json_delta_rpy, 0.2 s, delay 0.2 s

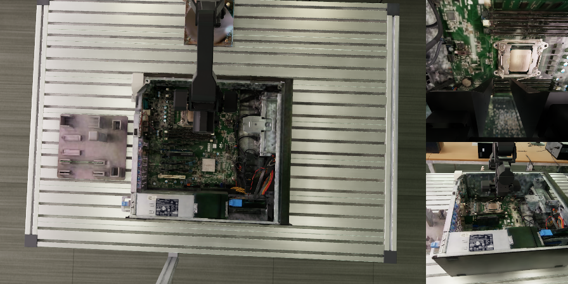R 285 -30 60, 0 0 -100, -10 -99 0, 30. Camera 467 -20 1399, -5 0 -100, 6 100 0

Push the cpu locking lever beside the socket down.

{"arm": {"position": {"x": 0.1, "y": 0.0, "z": -2.3}}}
